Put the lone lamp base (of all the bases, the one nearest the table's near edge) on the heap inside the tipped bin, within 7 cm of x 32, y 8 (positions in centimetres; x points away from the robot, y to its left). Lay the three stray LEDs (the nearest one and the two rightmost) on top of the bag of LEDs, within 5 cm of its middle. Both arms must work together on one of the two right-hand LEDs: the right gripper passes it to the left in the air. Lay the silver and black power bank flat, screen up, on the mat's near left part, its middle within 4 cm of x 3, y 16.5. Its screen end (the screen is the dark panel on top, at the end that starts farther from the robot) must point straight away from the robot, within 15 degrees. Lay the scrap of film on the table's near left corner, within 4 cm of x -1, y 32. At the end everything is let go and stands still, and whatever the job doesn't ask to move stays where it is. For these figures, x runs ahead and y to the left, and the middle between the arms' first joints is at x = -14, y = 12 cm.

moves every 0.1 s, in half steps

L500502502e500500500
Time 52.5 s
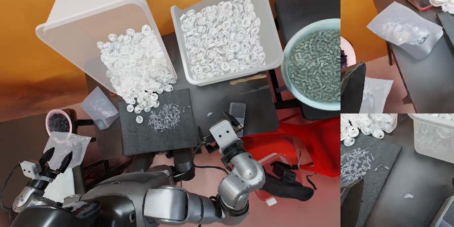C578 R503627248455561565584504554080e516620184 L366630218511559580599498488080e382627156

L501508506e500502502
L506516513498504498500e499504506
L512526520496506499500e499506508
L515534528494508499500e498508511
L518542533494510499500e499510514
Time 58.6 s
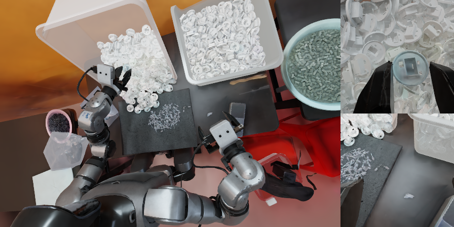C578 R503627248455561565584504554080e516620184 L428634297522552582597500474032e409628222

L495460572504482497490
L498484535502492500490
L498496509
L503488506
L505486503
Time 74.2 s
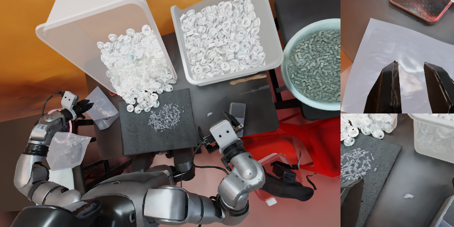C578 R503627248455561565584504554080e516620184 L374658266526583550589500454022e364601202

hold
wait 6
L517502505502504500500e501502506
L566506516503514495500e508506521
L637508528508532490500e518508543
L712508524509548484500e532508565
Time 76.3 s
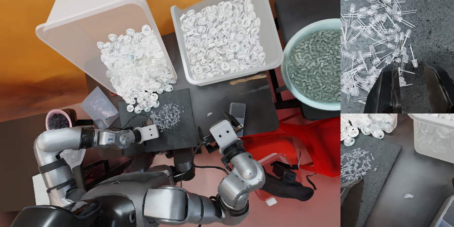C578 R503627248455561565584504554080e516620184 L451665235550586514526500404022e395592232

L491510485497502505500
L499506492
L499504492
L499504494
L499504494
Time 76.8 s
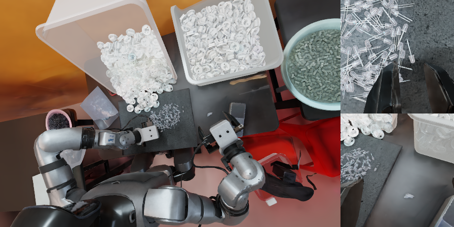C578 R503627248455561565584504554080e516620184 L451665234549586513526500403022e396592232

L499504496
hold
hold
hold
hold
L502502498500490502490
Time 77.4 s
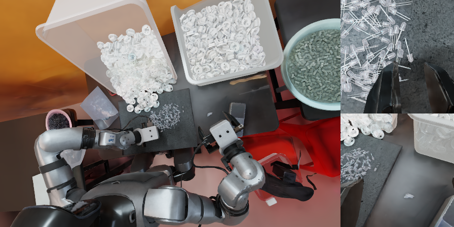C578 R503627248455561565584504554080e516620184 L451666234548587513526500403020e396592232

L504504497500480502490
L505504495500474500493
L507504495500476498500
L507504495500478498500
L507504495500480498500e491536498
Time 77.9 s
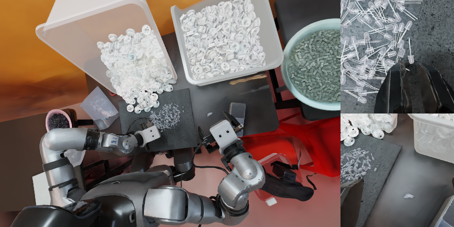C578 R503627248455561565584504554080e516620184 L451667234545587521540501409012e397595232

L507504495500482498500e487536496
L504502497500490500500
L504502499
L504504497
L504508497e491524496
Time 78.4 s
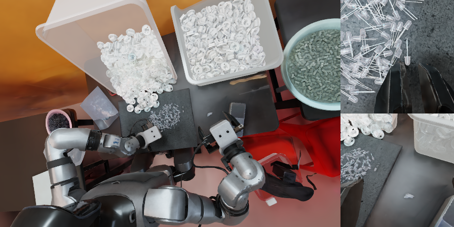C578 R503627248455561565584504554080e516620184 L452669233543587523547500412012e396600232

L502508500500498500500e489528494
L502506502
L503502506
L503504504
L500508502
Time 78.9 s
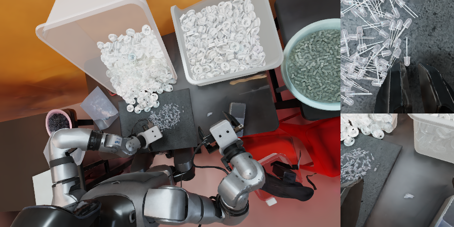C578 R503627248455561565584504554080e516620184 L452670233543587524548500412012e395604231

L500510500e491522494
L500500500
L500500500500500500500
hold
hold
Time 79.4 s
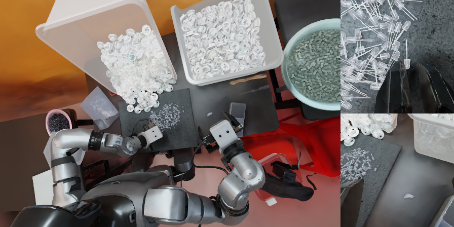C578 R503627248455561565584504554080e516620184 L453671233544587524548499412012e394606231

L498504498
L497508494e500502500
L496508491e500506498
L495510487
L494508487498502502489
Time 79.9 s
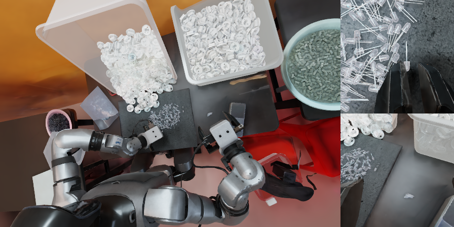C578 R503627248455561565584504554080e516620184 L453671233545586525549500413008e394606230

L494508489499502504489
L494506489
L494506489
L494506489
L481466497
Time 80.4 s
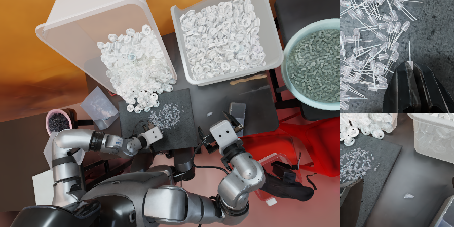C578 R503627248455561565584504554080e516620184 L453671233544586526549501413004e394607230

L467424506
L445402522
L432404527497502494498
L418416527497502494498
L419418525497506496498
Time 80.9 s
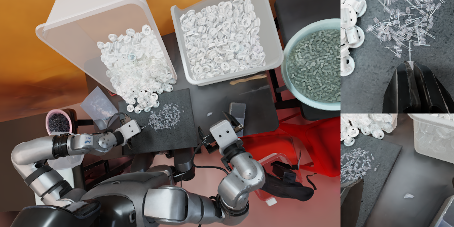C578 R503627248455561565584504554080e516620184 L435653239542587525551500414004e379588223

L450446517500506498498
L483474507
L506494501
L507492507
L508492509
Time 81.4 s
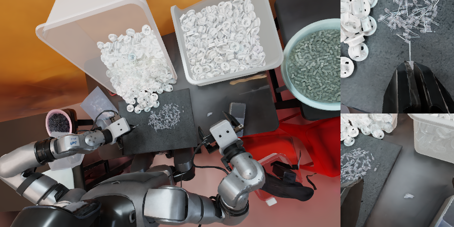C578 R503627248455561565584504554080e516620184 L430649239543588522549498413004e375584217

L506492509
L505492507
L503494506
L503496504
hold
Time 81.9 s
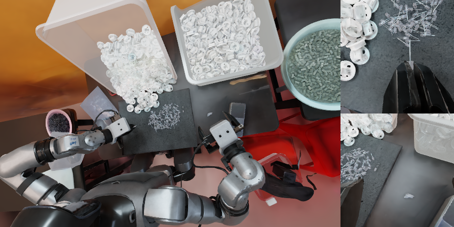C578 R503627248455561565584504554080e516620184 L431648240544587523548499412004e374584217

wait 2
L494502509500494498498e495502497
L474510533497482494498e490506490
L439522566496464491498e480512481
L392538587496448491498e472516471
L350550591497440494498e471518465
L315556575500442500498e470518461
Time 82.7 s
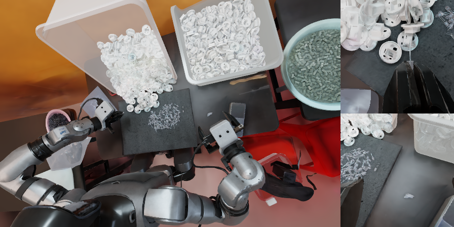C578 R503627248455561565584504554080e516620184 L412653255540585535573494432004e370586211

L293556548501446506498e472518458
L297550515500456510498e476516460
L329540491498470513498e484512466
L379528482496482513498e490508477
L436516485498492509498e496504491
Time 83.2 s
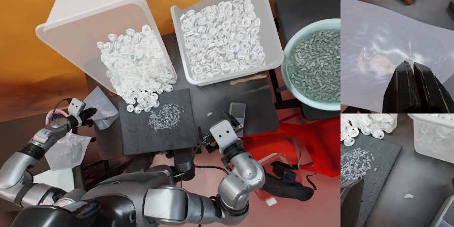C578 R503627248455561565584504554080e516620184 L378661258524586544588499453004e366588204

L476510490497496505498
L489508494
L493504497
L494502499
L493502497
L493502497
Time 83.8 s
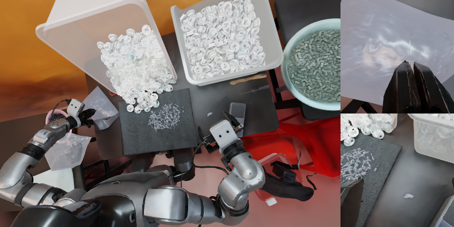C578 R503627248455561565584504554080e516620184 L376662257523587544589500454004e366588204

L496502499
hold
hold
hold
hold
L502508500
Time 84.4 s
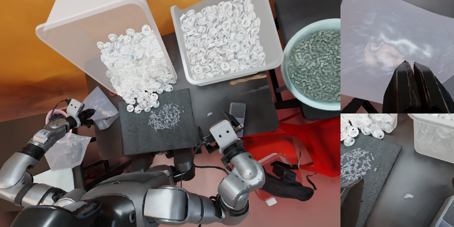C578 R503627248455561565584504554080e516620184 L375662257522587543589500454004e366589204

L502516500
L500522500
L500522502502500498498
L500514502502500498514
L500504502502500498509
